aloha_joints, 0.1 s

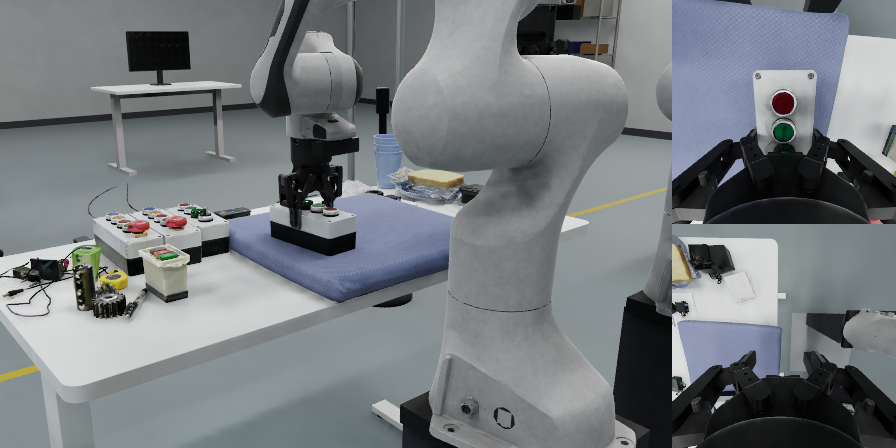R joints 0 -40 0 -153 -1 113 44, 335 -254 315, 0 -1 -100, -100 -2 0, 85. L joints -15 22 -1 -124 0 145 114, 545 92 91, 0 0 -100, -8 100 0, 67. Camera -409 811 425, 75 -61 -28, -63 -78 0
[-0.260, 0.376, -0.023, -2.156, 0.009, 2.529, 1.991, 0.79, 0.004, -0.698, -0.007, -2.669, -0.014, 1.975, 0.769, 1.00]

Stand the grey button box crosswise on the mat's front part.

[-0.273, 0.309, -0.020, -2.163, 0.003, 2.469, 1.917, 0.32, 0.004, -0.698, -0.007, -2.669, -0.014, 1.975, 0.769, 1.00]
